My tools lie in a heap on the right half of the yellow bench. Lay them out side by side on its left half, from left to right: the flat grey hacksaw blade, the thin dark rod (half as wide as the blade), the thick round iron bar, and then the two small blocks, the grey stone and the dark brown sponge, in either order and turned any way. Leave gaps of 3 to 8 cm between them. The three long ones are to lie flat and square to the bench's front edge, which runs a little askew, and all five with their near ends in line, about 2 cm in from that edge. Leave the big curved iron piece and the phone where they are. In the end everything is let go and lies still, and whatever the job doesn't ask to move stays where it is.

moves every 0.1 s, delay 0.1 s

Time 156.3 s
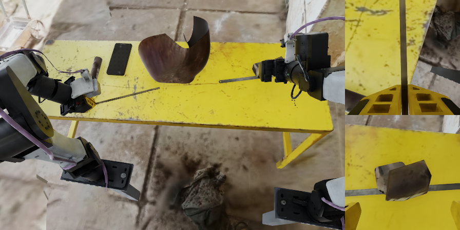C564 R568661363499571571600499503092 L419664338547587514525502403006

R502495510505502500500 L469494495499496497496
R502495508504502500500 L466495497499491497496
R501496506504501500500 L464496499498487497496
R501496504 L467497504498482497496
R500498502 L470498508498479497496
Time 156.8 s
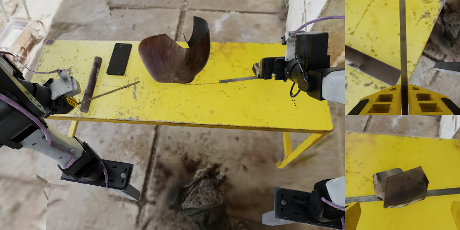C564 R569659366500567574600499501092 L405664339545587521538503408006

L477499512499476498496
R500502499 L479500516500473498496
R500502498 L483500519500471497496
R500502498 L486501520501469496496
R500502499 L490501520502468495496
